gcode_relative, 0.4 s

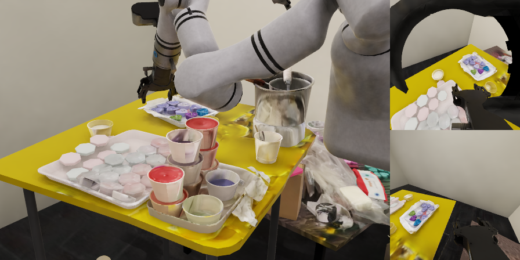R 528 -429 154, 78 29 -55, 36 -93 2, 62. L 494 68 128, 49 -35 -80, -59 -80 -1, 62. Camera -139 820 462, 52 -75 -40, -82 -57 0

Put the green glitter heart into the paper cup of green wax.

T2 G91 G1 X-0.2 Y-34.8 Z-10.7 A0.6 B1.2 C-0.9 S62.0
